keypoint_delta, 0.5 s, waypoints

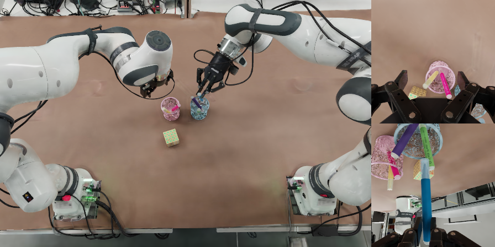R 57 794 421, -53 52 -67, 79 0 -62, 14. L -126 834 464, -12 99 10, 74 3 67, 85. Camera 1038, -1 94 35, 100 1 0

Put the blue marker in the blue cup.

R473516508509496490487495507 L484493496516500496507503492
